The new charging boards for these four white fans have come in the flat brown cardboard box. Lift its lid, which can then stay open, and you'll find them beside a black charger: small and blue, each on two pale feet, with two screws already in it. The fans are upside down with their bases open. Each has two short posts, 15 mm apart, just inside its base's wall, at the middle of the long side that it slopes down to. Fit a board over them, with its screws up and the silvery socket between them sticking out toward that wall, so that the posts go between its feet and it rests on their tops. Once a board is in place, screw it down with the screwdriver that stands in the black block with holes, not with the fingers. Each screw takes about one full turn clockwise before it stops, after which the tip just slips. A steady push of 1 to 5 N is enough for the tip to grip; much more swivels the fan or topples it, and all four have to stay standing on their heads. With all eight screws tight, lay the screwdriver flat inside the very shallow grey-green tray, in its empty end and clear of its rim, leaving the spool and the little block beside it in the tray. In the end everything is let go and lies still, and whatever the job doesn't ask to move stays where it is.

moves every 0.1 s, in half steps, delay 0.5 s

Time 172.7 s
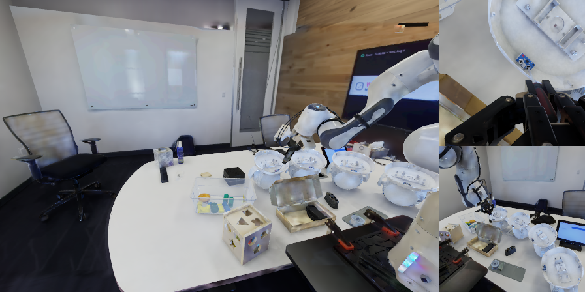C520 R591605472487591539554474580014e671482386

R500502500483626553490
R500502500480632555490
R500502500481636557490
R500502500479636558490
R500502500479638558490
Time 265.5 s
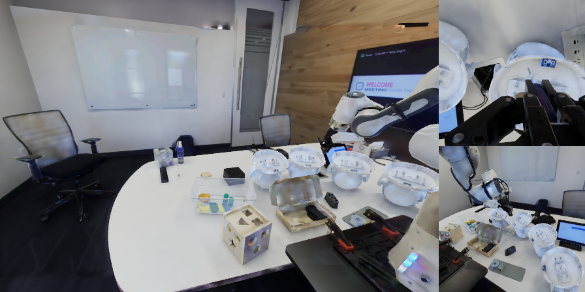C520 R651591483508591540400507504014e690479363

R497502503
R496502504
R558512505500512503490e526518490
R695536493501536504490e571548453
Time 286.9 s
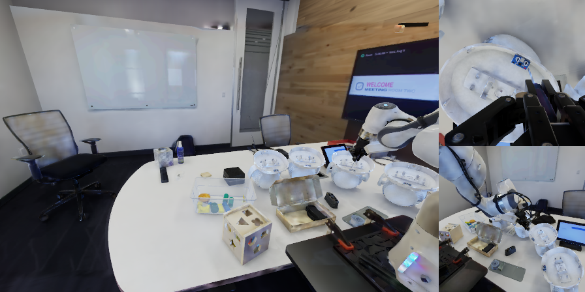C520 R696602480517591537402517503014e702488356

R497504497
R497502497
hold
hold
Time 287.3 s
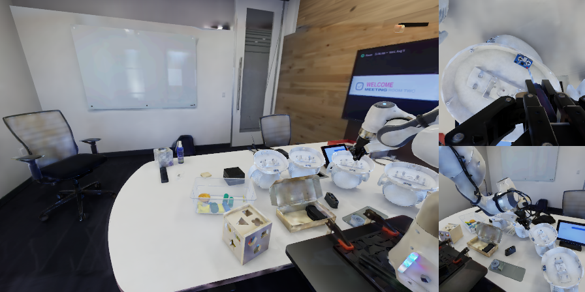C520 R697601480519591536402519503014e702487356

hold
hold
R502502496498486494490
R502502493495474488490
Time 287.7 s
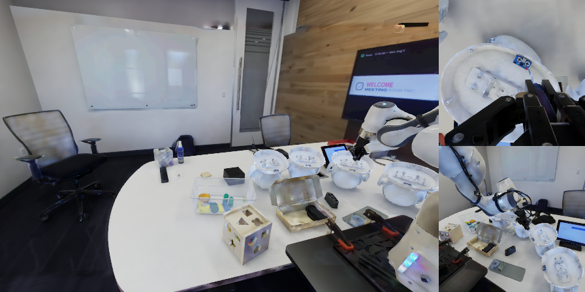C520 R696602480519591536402519502014e702487356

R503502495487434474490
R503500495480400459490
R504498499476380452490
R503498500482406462490
R501498501481400461490
R499498501477388456490
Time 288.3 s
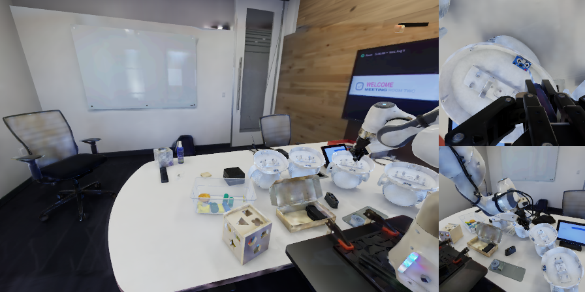C520 R696602479518592536403522493014e702487356

R499500501473370449490
R500500503473368449490
R498500504480400462490
R498500504480398462490
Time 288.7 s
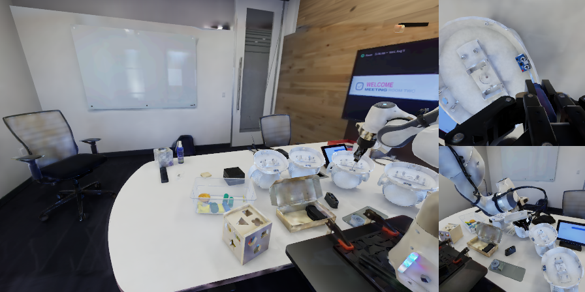C520 R697602479519592535425537445014e702487355

R498500504478386458490
R497502505476370452490
R497502505475368450490
R497502505481402463490
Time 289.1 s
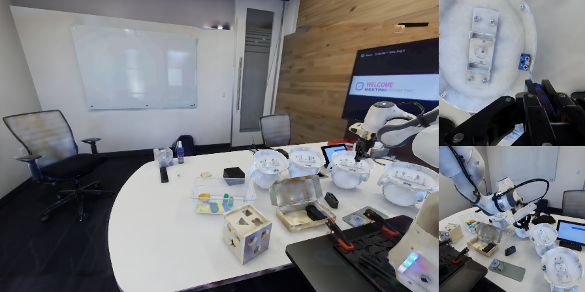C520 R697602478520592535481539410014e702487355

R497502505481398463490
R497502505480388459490
R497502505476370452490
R497502505473362449490
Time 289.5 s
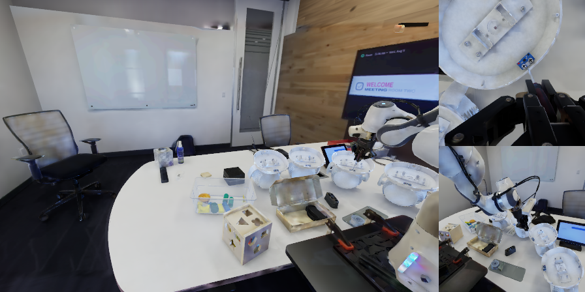C520 R697602478520592535543524413014e702487355

R497502505472358447490
R495502507482398462490
R495502507491438478490
R497504505498470491490
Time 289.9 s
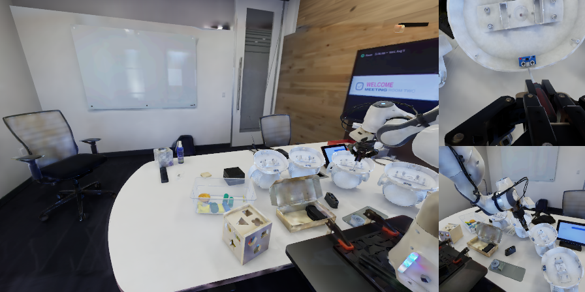C520 R697601478520592535586501449014e702487355

R498504507500486497490
R498502507503494500490
R497502508
R497502508
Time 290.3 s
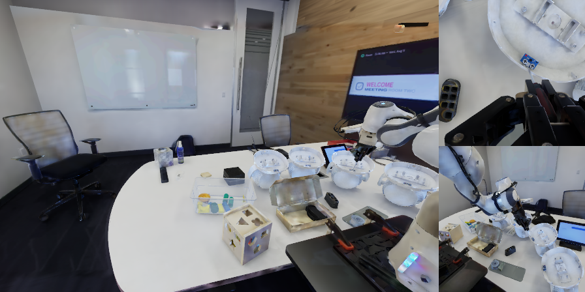C520 R697601478520592535597476508014e702487355

R497504508
R497504505
R498504504
R500502506
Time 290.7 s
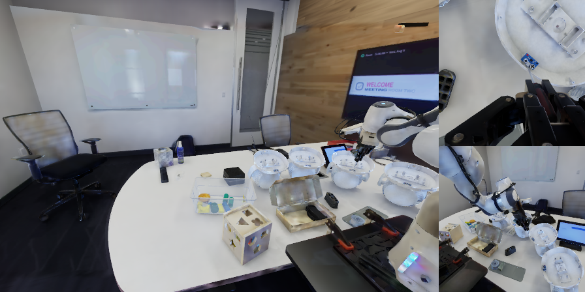C520 R697601478520592535595473517014e702487355

R501500504
R501498504
R502502509e497500508
R502512514e495502518
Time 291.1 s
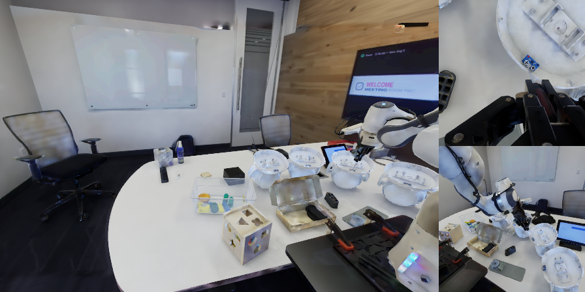C520 R697602478519591536595473518014e703488354

R500518516e493504525
R499518514e493502525
R498514513
R499508511
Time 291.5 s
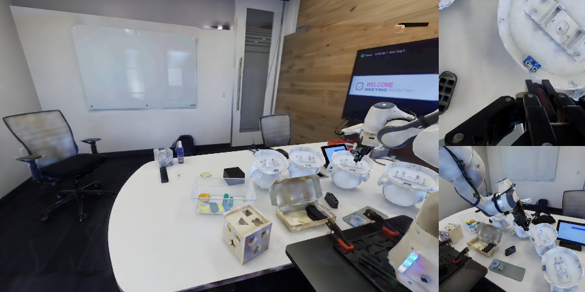C520 R697602479518591536595474518014e703489354

R501506507
R501504507
R500504506
R501500504
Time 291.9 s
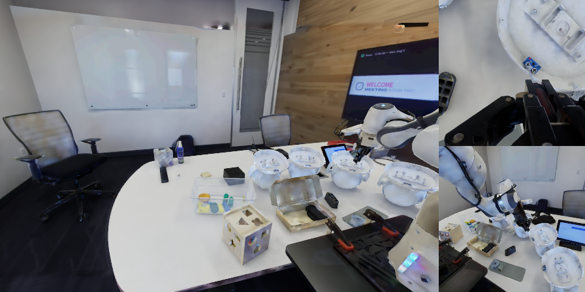C520 R697603479519592536595474518014e703490355

hold
hold
R500496497
R500496497
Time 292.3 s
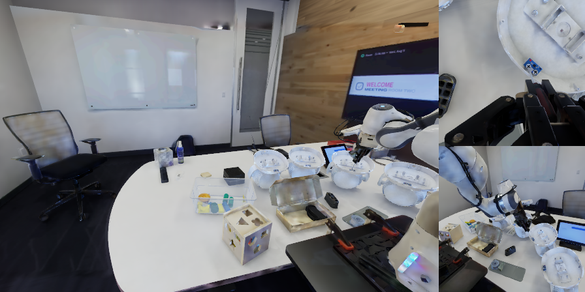C520 R697605480518592536595474518014e703490357

R500496497
R502498496
R502498496
R500500494
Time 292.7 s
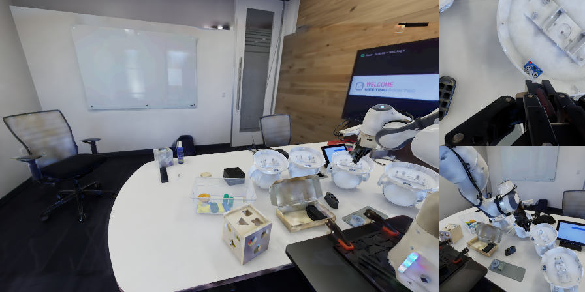C520 R697605481518591536595474517014e703490357

R499502496
R498502494
R496502496
R497502497
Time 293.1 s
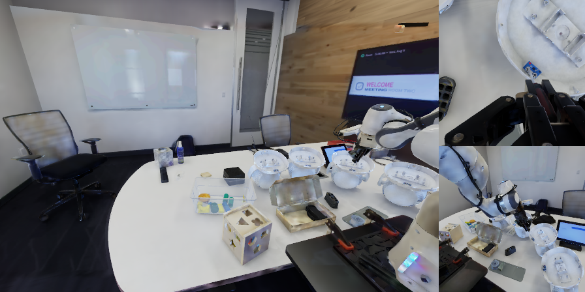C520 R697604481519591537595474517014e703490357

hold
hold
hold
R500504500
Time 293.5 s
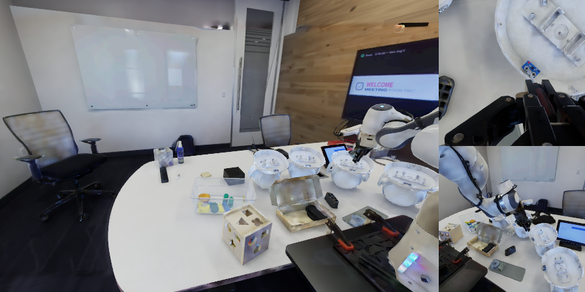C520 R697604481519591536595473517014e702489357

R501506501
R501506501
R500506503
R498504504
R498504504
R500504506
R501504504
R501502504
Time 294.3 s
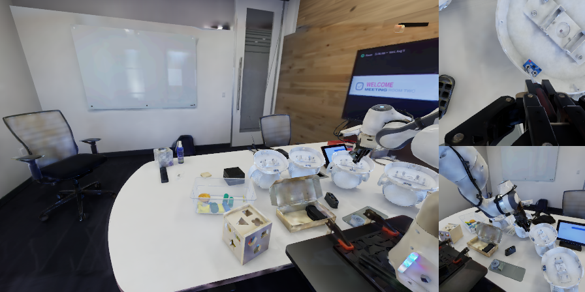C520 R697605480519591536595473517014e702489357

R501502504
R501502504
R501502504
R501502504
R501502504
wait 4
R501502501509540516490
R501502501516580534490
R501502501524612545490
R503502500527626551490
R503502500528632553490
R503502500528636556490
R503502500528636556490
R504502499528636556490
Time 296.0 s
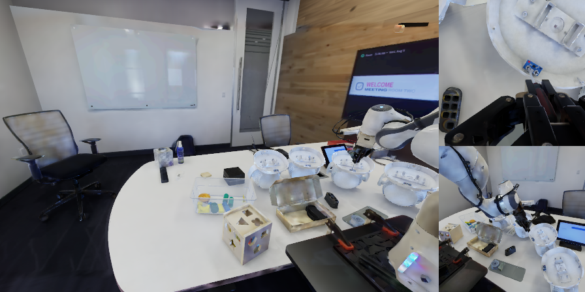C520 R697605481519591536598482494014e702490358

R503502497529636557490
R503502497529636557490
R503502497529638557490
R502502496529638557490
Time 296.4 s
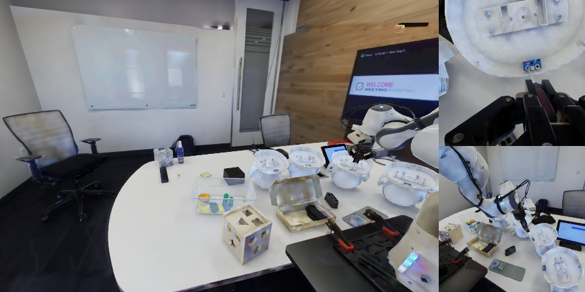C520 R698605481520591536573511432014e702490358

R503502495528638556490
R503502495528638556490
R502502493528636556490
R503502492528636556490
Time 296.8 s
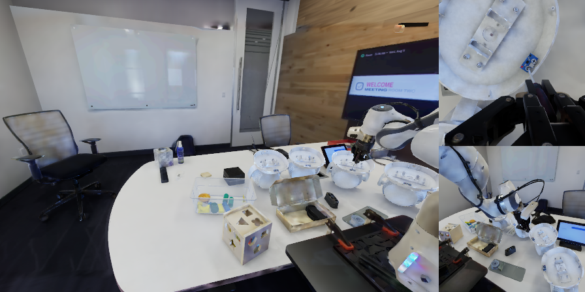C520 R698605481520591536497538407014e703490358

R503502492528636556490
R503502492528636556490
R503502492528636556490
R503502492527636554490
